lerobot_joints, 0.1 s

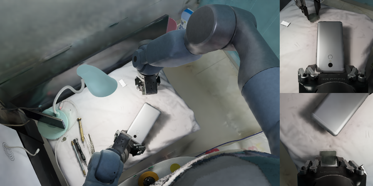R joints 11 78 -118 54 -2 13 -24, 448 -171 87, 0 0 -100, 37 93 0, 39. L joints 62 -76 10 -81 14 32 23, 302 -39 95, 26 -45 -86, -87 -49 0, 77. Camera 112 40 1305, 26 -14 -95, -47 -88 0
{"right_j1.pos": 11.4, "right_j2.pos": 78.4, "right_j3.pos": -117.8, "right_j4.pos": 54.3, "right_j5.pos": -1.5, "right_j6.pos": 13.1, "right_j7.pos": -23.7, "right_grip.pos": 37, "left_j1.pos": 62.2, "left_j2.pos": -75.6, "left_j3.pos": 9.7, "left_j4.pos": -80.6, "left_j5.pos": 13.9, "left_j6.pos": 32.0, "left_j7.pos": 23.1, "left_grip.pos": 74}

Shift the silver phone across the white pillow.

{"right_j1.pos": 11.4, "right_j2.pos": 78.4, "right_j3.pos": -117.8, "right_j4.pos": 54.3, "right_j5.pos": -1.5, "right_j6.pos": 13.1, "right_j7.pos": -23.7, "right_grip.pos": 23, "left_j1.pos": 61.2, "left_j2.pos": -74.4, "left_j3.pos": 11.6, "left_j4.pos": -80.9, "left_j5.pos": 10.9, "left_j6.pos": 32.5, "left_j7.pos": 21.0, "left_grip.pos": 53}
